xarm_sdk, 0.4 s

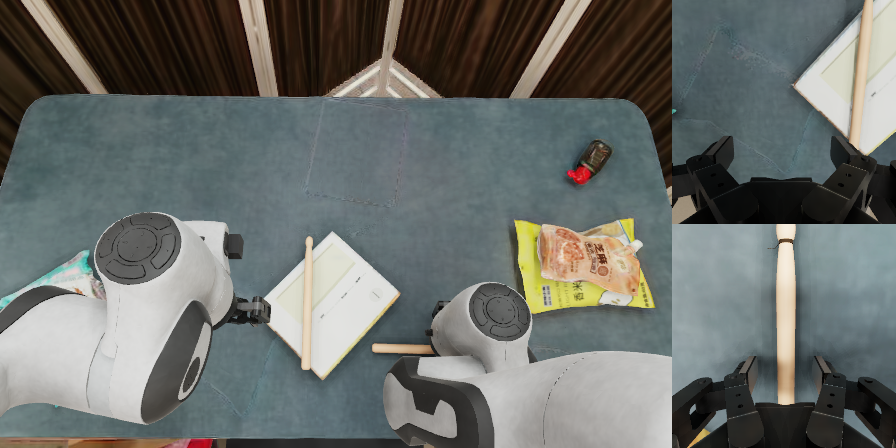R 318 -200 19, -1 0 -100, -100 -3 1, 50. L 324 151 171, -1 0 -100, 5 -100 0, 85. Camera 212 -16 858, 37 1 -93, 5 -100 1
right.set_servo_cartesian([318.2, -199.9, 18.8, 179.4, 0.0, -88.2])
right.set_gripper_position(499)
left.set_servo_cartesian([324.1, 150.7, 171.1, 179.8, 0.4, 2.6])
left.set_gripper_position(846)

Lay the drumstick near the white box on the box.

right.set_servo_cartesian([317.1, -200.4, 22.7, 179.8, 0.2, -88.3])
right.set_gripper_position(500)
left.set_servo_cartesian([324.5, 150.7, 171.2, 179.8, 0.2, 2.6])
left.set_gripper_position(847)
